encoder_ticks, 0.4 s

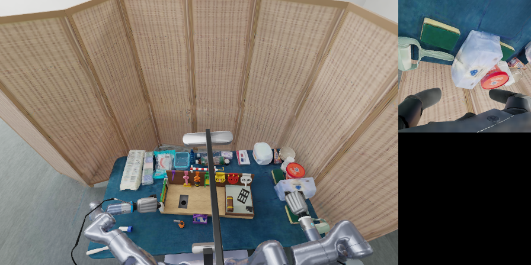R joints 11 -47 -8 -106 -85 89 -57, 310 -492 252, 41 -40 -82, 87 45 21, 63, tips -15 88 131, -23 143 135, -28 81 85, -45 82 78, -63 85 73. L joints -43 -74 20 -34 127 100 19, 382 292 152, 50 -7 -86, -14 -99 0, 26, tips -5 92 119, 14 120 146, 16 84 79, 34 90 74, 51 88 66. Camera -105 22 1252, 69 -2 -73, -5 -100 -2
2169,1515,1951,837,1078,3059,1400,63,-15,88,131,-23,143,135,-28,81,85,-45,82,78,-63,85,73,1564,1209,2279,1667,3488,3189,2259,26,-5,92,119,14,120,146,16,84,79,34,90,74,51,88,66

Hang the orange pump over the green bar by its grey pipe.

2169,1515,1951,837,1078,3059,1400,68,-15,89,131,-23,143,135,-28,82,85,-45,82,78,-63,85,73,1567,1234,2277,1582,3473,3156,2268,33,-5,92,119,14,120,146,16,84,79,34,90,74,51,88,66
